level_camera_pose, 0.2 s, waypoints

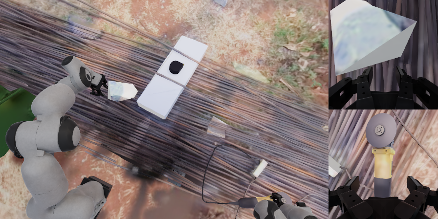R 564 1077 -226, 13 99 -2, 5 -3 -100, 85. L -383 1147 439, 29 95 -12, -38 -1 -93, 42. Camera 1292, 0 96 26, 100 0 0
R641769194513599498505497400085 L404787360529595488462499407042

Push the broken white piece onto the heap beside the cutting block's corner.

L403787360528595488462499407042
